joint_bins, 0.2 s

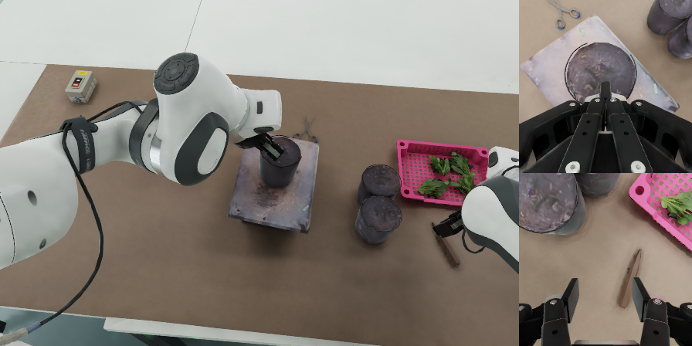R joints -5 -37 8 -160 18 132 -46, 371 -360 136, 16 15 -98, 60 -80 -3, 56. L joints -17 -11 -25 -130 -20 148 20, 469 26 227, 31 -38 -87, -71 -70 4, 0. Camera -10 5 864, 54 6 -84, 9 -100 -1

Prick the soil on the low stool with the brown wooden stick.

122 138 131 123 125 140 140 163 128 128 128 128 127 127 128 1
